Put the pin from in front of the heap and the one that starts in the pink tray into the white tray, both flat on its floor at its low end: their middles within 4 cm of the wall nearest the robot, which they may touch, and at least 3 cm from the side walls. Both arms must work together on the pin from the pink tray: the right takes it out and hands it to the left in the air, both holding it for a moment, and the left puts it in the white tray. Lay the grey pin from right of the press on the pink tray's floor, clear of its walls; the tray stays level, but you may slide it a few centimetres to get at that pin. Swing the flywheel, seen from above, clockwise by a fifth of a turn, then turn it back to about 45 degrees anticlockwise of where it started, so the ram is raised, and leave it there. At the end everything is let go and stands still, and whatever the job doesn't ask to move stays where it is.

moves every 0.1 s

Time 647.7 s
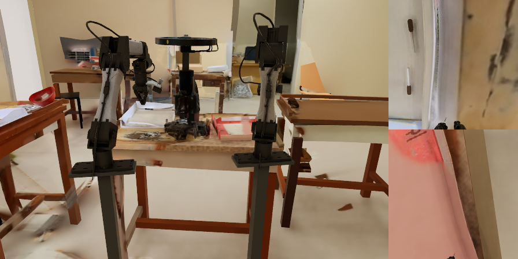C518 R580570547508596526596500471000 L437571567500600509501509400007

L489499470
L495495469503496497500
L501496467503493494500
L505499477503494494500
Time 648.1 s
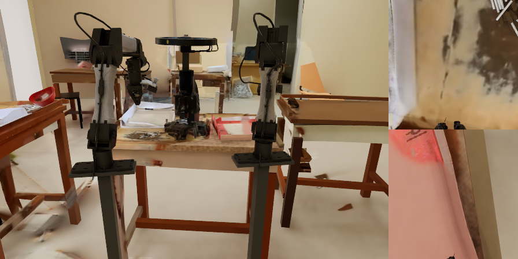C518 R580570547508596526596500471000 L433568554501600510504510401007

L515502479503489490500
L524507477502484486500
L523509482500486487500
L528505482501484485500
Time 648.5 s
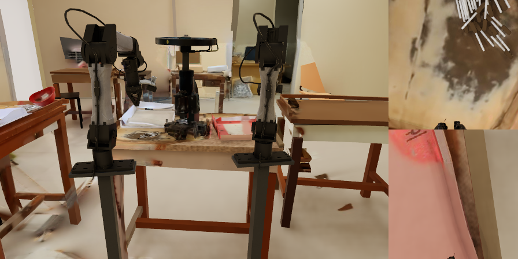C518 R580570547508596526596500471000 L435567545507599512518511402007

L534505480502482484500
L531508482501486486500
L533504481502484485500
L534504481502482483500
